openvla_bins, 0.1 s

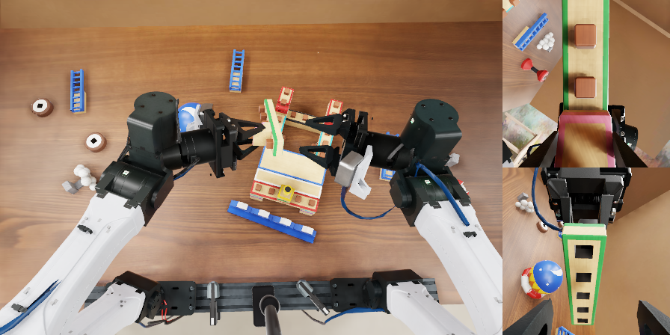R 98 -54 544, -96 -21 19, 5 -77 -64, 56. L 12 -57 553, 91 -21 35, 5 -79 -61, 31. Camera 780, 0 -30 -95

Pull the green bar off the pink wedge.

128 128 128 128 128 128 155 128 128 128 128 128 128 0
